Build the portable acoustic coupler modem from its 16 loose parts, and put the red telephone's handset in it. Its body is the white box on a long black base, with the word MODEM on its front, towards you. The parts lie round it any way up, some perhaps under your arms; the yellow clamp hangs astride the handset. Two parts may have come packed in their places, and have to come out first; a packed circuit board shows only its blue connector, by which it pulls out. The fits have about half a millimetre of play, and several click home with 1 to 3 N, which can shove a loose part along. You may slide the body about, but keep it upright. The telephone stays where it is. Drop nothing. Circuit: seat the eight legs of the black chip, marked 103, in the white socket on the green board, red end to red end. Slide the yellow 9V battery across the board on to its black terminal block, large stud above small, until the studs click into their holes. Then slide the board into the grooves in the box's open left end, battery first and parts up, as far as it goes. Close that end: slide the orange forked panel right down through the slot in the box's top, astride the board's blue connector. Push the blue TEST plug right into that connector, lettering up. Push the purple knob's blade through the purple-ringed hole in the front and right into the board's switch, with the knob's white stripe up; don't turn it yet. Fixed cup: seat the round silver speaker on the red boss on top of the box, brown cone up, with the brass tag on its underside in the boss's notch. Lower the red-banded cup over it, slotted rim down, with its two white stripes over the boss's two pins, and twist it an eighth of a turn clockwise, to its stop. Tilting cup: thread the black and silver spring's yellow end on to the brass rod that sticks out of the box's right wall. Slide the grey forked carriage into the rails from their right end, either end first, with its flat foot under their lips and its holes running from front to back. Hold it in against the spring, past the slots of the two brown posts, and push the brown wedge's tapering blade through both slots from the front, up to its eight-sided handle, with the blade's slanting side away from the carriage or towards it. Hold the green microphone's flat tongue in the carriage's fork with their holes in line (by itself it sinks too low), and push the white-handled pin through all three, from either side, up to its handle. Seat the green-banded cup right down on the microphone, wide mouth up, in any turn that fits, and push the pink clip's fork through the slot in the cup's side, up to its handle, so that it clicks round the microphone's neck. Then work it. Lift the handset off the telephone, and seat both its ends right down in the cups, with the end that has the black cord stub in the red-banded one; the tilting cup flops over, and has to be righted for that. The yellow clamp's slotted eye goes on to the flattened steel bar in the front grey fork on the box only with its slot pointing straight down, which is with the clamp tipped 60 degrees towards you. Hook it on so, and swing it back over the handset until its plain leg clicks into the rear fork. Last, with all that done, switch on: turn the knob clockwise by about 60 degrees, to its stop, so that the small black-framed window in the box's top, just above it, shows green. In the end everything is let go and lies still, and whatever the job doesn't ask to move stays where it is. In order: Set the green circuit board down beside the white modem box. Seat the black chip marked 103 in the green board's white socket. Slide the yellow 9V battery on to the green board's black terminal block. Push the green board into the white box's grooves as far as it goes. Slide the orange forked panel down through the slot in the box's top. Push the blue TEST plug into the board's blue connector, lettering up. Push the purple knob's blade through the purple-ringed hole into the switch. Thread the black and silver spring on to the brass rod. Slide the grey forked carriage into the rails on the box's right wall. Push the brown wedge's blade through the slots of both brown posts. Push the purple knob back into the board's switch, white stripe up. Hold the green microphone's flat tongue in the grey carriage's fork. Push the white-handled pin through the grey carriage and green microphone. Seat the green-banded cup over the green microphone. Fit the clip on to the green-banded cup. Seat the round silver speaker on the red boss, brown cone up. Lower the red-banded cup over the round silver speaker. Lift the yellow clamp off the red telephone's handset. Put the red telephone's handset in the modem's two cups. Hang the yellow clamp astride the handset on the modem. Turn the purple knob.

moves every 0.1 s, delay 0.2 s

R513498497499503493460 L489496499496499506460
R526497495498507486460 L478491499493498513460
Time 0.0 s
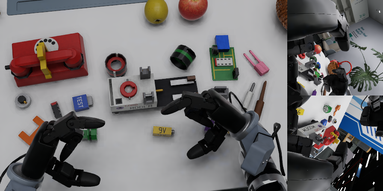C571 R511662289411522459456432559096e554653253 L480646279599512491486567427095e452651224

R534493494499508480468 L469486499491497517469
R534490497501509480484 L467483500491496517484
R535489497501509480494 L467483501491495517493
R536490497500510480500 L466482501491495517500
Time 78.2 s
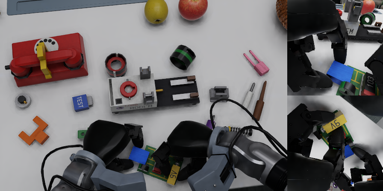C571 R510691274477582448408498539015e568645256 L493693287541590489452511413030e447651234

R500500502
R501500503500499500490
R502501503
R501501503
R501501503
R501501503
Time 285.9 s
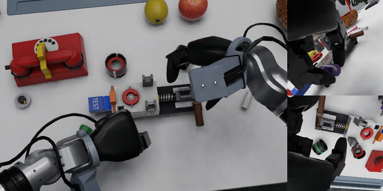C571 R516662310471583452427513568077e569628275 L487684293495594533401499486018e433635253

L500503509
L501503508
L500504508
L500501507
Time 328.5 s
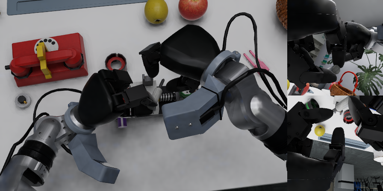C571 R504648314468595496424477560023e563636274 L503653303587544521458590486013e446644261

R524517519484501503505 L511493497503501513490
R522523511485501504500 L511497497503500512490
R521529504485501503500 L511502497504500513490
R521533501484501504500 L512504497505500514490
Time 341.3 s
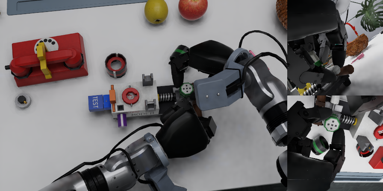C571 R517677316463586464426497567027e560639274 L522685303512576563404526487013e458651259

R500500500500500500515
R500500501500501500511 L503502494499503501490
R501493503500501500508 L504503493498503501490
R502486504500501500506 L504503493498503500490
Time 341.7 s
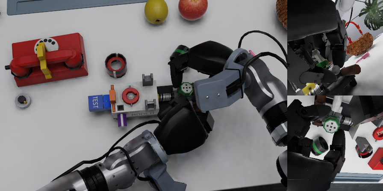C571 R517677316464586463425498567036e561638274 L520683305510575565405526484013e458651259

R504477505497503499505 L503503495
R506472507495506498505 L502502495
R509471504491510497505 L501502497
R513472500488512496505 L501502498
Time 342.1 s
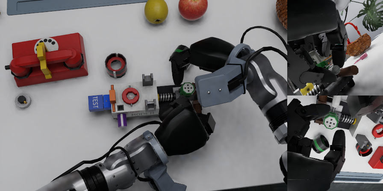C571 R518670317466585460427503569037e563637274 L521684305511575565405526486013e458651259

R522472493486513495500 L501502498
R529472487486514495500 L501502498
R532474484488512496500
R530478483490510497500
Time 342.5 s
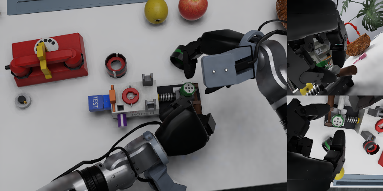C571 R526662314466580451439520576038e568633272 L521684304511576564404526486013e458651259

R526481485493508498500
R518486491496506499500
R515488494498504499500
R515490494498504499500
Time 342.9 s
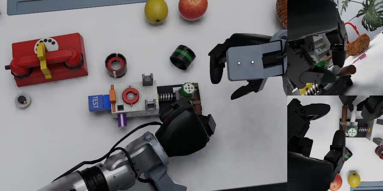C571 R534656309465577447445529578038e574629269 L521684304511576564404526486013e458651259

R516490494498504499500
R513491495498504499500
R511492497499504499500
R511493497499504499500
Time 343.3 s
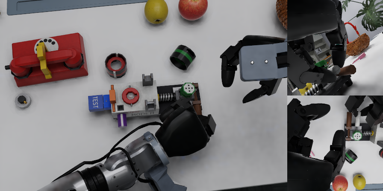C571 R538654307465576445447532578038e576628267 L521684304511576564404526486013e458651259

R510494498499503500500
R510494498499503500500
R510495498499503500500
R510496498500503499500
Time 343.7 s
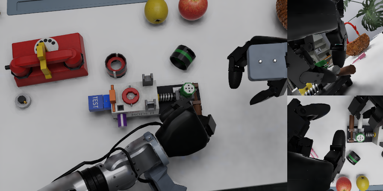C571 R540652306465575444448534579038e577626265 L521684304511576564404526486013e458651259

R507496500
R505497501
R504498502
R504498502
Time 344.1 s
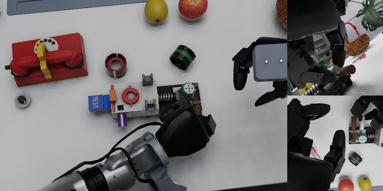C571 R541652305465575444449535579038e578626264 L521684304511576564404526486013e458651259

R504498502
R504498502
R503499502
R503500501
R502500501
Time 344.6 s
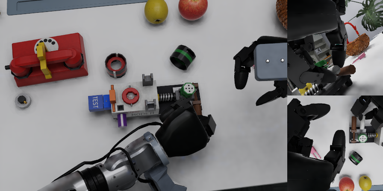C571 R542651306464575445450534579038e578625264 L521684304511576564404526486013e458651259

hold
hold
L499499504500500500509
L499499507499500500500
L499499507
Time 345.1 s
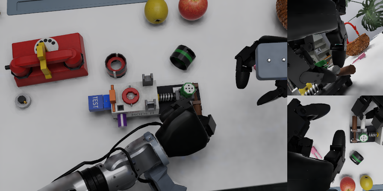C571 R542651306464575445451535580038e578625264 L521684304511576564405526486013e458651259

L499499508
L499499509499500500500
L499499509
L498498508
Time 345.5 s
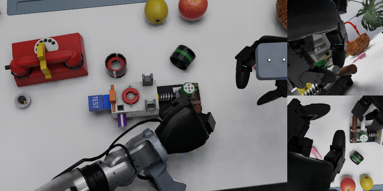C571 R542651306464575445451535580038e578625264 L521684306512577563404526486013e458651260

L498498507
L498498507
L498498508
L498498507
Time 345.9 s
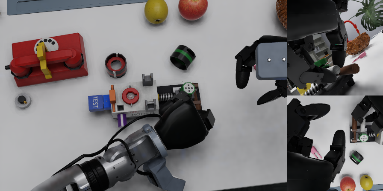C571 R542651306464575445451534580038e578625264 L521684307512578562404526486013e459650261

L498498505
L499498504
L499498504
L499498504
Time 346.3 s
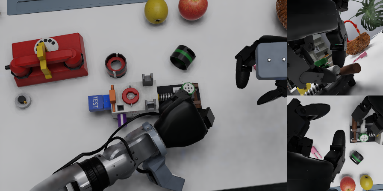C571 R542651306464575445451534580038e578625264 L521684308512578562404526487013e459650261

L499498503
L499498503
L499498503
L499498503
L499499502
L499499502
L499499502
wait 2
R500500500500500500529 L499500500500499500519
R500500500499500500529 L500500500500499500519
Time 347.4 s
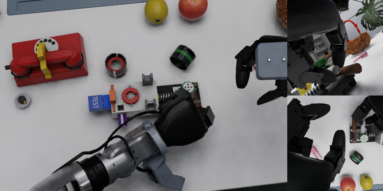C571 R542651306464575445451534580038e578625264 L521684308512578562404526486013e459650262

R500500500499500500524 L500500499499500500514
R500501499499500500516 L503503493498503501510
R500501499500500500511 L502497490498503501508
R500501499500500500508 L500489489498502500507
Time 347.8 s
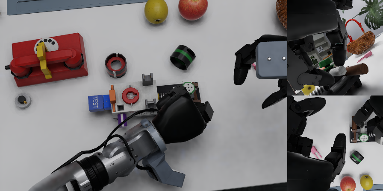C571 R542651306464575445451535580059e578625265 L520683310511577563405526484022e458649262

R490501511505499499507 L499485487496501496506
R481502523510498497506 L499485487494500492505
R475504531513497495505 L498486487492499490505
R478512530513498494505 L493485489491498489505
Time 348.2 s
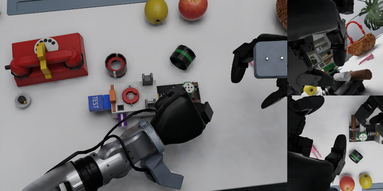C571 R539651309464578449449530581062e576626267 L519678308512578562406529483023e455649261

R478518530513498494505 L488483490491498488505
R479520529514498494505 L486483490491498488505
R480521528515497494500 L480480491491498487505
R481523526515497493500 L475477492491498487505
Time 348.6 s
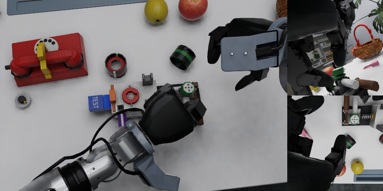C571 R530656319469587461449519584063e569629273 L514673306519580556411538475024e449648257

R483523524514496494500 L473477493492498488500
R484522522515496494500 L474477493492499487500
R486522520515496494500 L472478494492499488500
R486521518515496494500 L471480495493499489500
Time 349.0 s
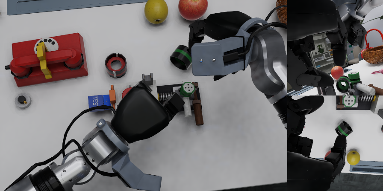C571 R523664328474593475447508585063e563632277 L504665305527581551418548468024e441643253

R487520516515496493500 L470481495493499487500
R488520514516495493500 L468483496492498487500
R489518512515495494500 L469485497492498487500
R491519510516495494500 L482497498491497486500
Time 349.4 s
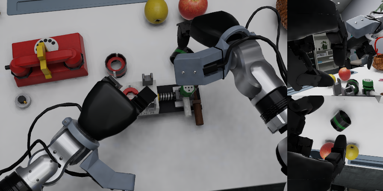C571 R519672334480598492445496583063e558635278 L492659305535581547426554461024e434638248

R492519508515495494500 L492510499491497486500
R493518506514495494500 L498517499491497488500
R494515504511495495500 L498513498494499493500
R495513503509496496500 L499509496496500497500
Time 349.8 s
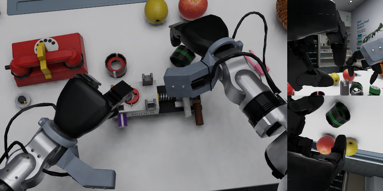C571 R517679337485599509442484580063e555638278 L488658305545578543437562454024e432635246

R495512501507497497500 L499505495497500498500e502504495
R495511500506497497500 L500504495497501499500
R495510500506497498500 L500503496
R495509501506496498500 L499503497
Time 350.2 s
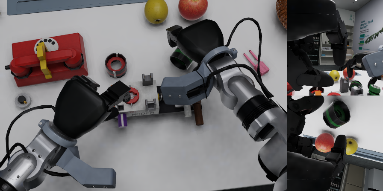C571 R517683339488598518440479577063e553639278 L488660305548577542439563452024e433637246

R494509500505496498500 L500502497
R495507499503497497500 L500502498
R495503499502497498500 L500502499
R495501499501497499500
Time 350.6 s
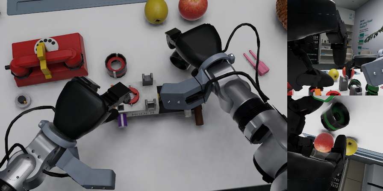C571 R517686339489597523439475575063e551640278 L488660304548578540438563452024e433637245

R495501499
R494500499
R493500499
R495499499
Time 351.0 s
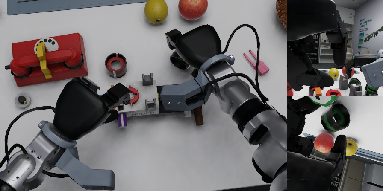C571 R517686339490597524438475574063e551640278 L488661304548578540438562452024e433637245

R497499500
R498499500
hold
hold
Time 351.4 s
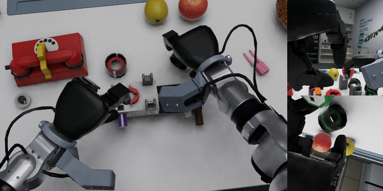C571 R516686339490597524436475573063e550640278 L488661304548578540438562452024e433637245

hold
R499505502
R498509503
R500513502
R504513501
R504509500
R503508500
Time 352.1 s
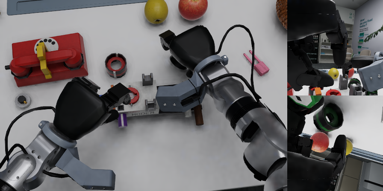C571 R515689340489596524436474573063e546639279 L488661304548578540438562452024e433637245

R502508501
R501509501
R504510500
R505509499
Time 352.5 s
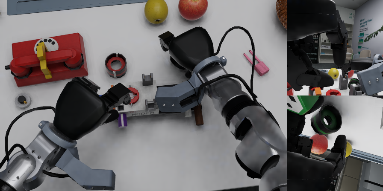C571 R514690341488596525436473572063e543639280 L488661304548578540438562452024e433637245

R506507498
R505505498
R504503499
R502502499e503502499
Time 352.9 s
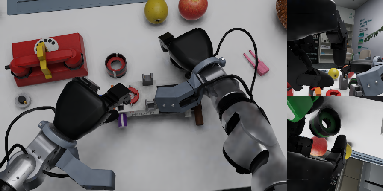C571 R515692341489596524437474573063e539637282 L488661304548578540438562452024e433637245

R503502499e504502498
Re504503498
R501502499
hold
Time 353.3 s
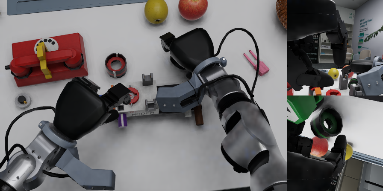C571 R515692341490596525437475573063e538637282 L488661304548578540438562452024e433637245

Re504502498
R501499500501500499468
R500499501501500500468
R500499501501500500476
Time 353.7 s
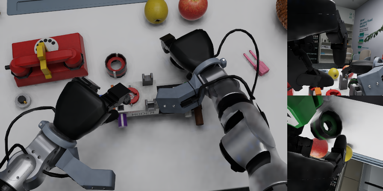C571 R515693340490597524436475573059e538637282 L488661304548578540438562452024e433637245

R500499501500501500486
R501500500500500500486
R499499500500500500486
hold
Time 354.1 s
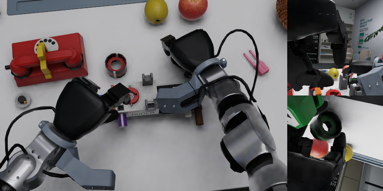C571 R515692340490597524436475573049e539638281 L488661304548578540438562452024e433637245

hold
hold
hold
hold
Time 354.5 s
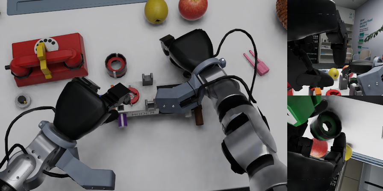C571 R515692341490596524436475573049e539638281 L488661304548578540438562452024e433637245

hold
hold
R500495500495501506490
R500490500489502512490
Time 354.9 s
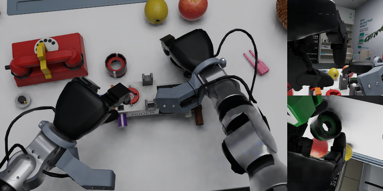C571 R515692341490597524437475573049e540638281 L488661304548578540438562452024e433637245

R499484499486503517490
R497481497485503519490
R498475496485503520490
R495469496485503521490
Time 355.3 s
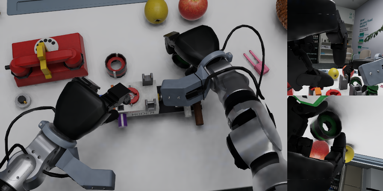C571 R516689339478597510442479579049e542638281 L488661304548578540438562452024e433637245

R496465493486503521490
R497463492486503520490
R499460490487503520490
R499459489487503520490
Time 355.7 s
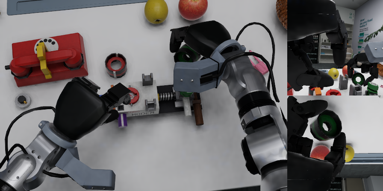C571 R516679336459591491449485585049e548640278 L488661304548578540438562452024e433637245

R500461486486504520490
R501463486486504520490
R502468484486504520490
R503472483486503520490
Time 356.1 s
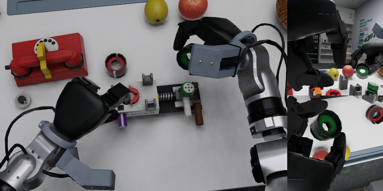C571 R516667331441578478455492589049e551643275 L488661304548578540438562452024e433637245

R503478483486503520490
R502483484486503520490
R502489485485503520490
R501493486485503520490
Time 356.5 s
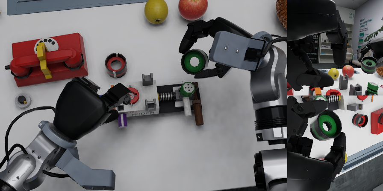C571 R518659325426559468460500592049e552645271 L488661304548578540438562452024e433637245

R500498488485503520490
R500501490485503519490
R500504493485503519490
R500508494484503519490
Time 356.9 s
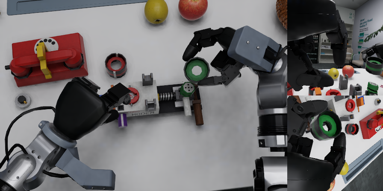C571 R518657321415536462463509592049e552647269 L488661304548578540438562452024e433637245

R499509495485503519490
R499509497486503517490
R499506498490502514490
R498505499494501509490
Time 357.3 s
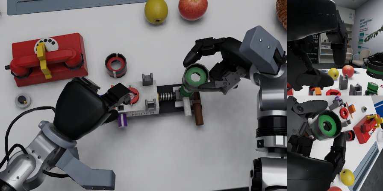C571 R519660320408511462464519591049e551648269 L488661304548578540438562452024e433637245

R497505499497500506490
R497505500498500505490
R498503500499500504490
R498500501500500503490
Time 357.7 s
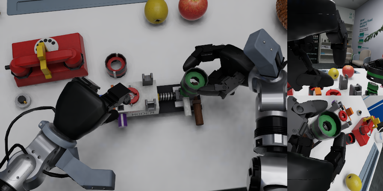C571 R519662320407502463464524590049e550647269 L488661304548578540438562452024e433637245

R498498501
R498498501
R498498500
R498497500
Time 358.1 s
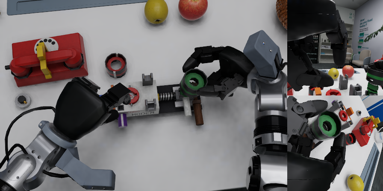C571 R519663320407500463464524590049e550647270 L488661304548578540438562452024e433637245

R498498500
R499498500
hold
hold
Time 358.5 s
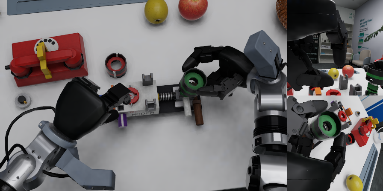C571 R519662320407499463464523590049e550647270 L488661304548578540438562452024e433637245

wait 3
R499502500
R499504499500499500490
R499505499
R499506499
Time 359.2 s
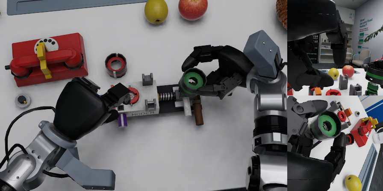C571 R518663320407500462463522590049e550647270 L488661304548578540438562452024e433637245

R499505500
R499504500
R499503500
R499503500
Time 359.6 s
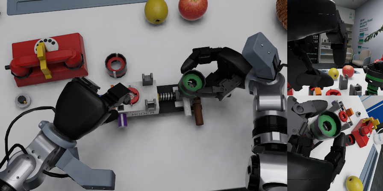C571 R518664320408500462463522590049e550647270 L488661304548578540438562452024e433637245

R499503501
R499503501
R499502501
R499502500
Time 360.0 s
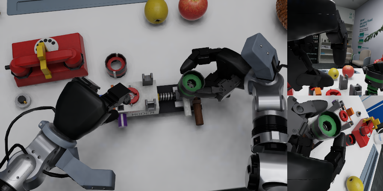C571 R518665320408500462463522590049e550647271 L488661304548578540438562452024e433637245

R499503500
R499504500
R500504500
R500504500
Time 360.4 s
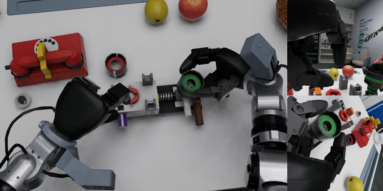C571 R518665320408499462463522590049e549647271 L488661304548578540438562452024e433637245

R500503500
R500502500
hold
hold
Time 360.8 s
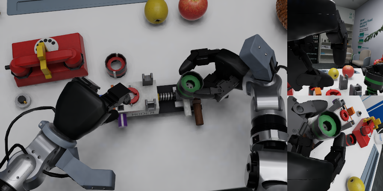C571 R518666320408499462463522590049e549646271 L488661304548578540438562452024e433637245

R500504500
R499506500500500498490
R499508499
R498508499500501497490
R498507499
